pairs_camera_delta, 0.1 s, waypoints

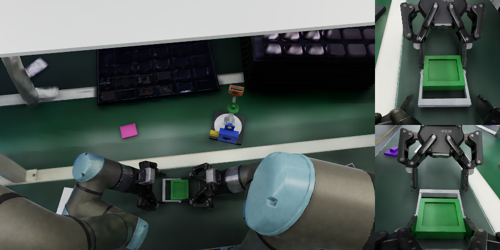R -7 212 1016, -81 26 53, -2 -90 43, 67. L -80 212 1011, 59 34 73, 2 90 -44, 88. Camera 1024, 0 -43 -90

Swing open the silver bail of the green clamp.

R: position x=+0 y=+0 z=+0 rotation rx=+0.0 ry=-0.2 rz=+0.0 grip=-9 | L: position x=-22 y=-13 z=-27 rotation rx=+0.0 ry=+0.4 rz=-0.4
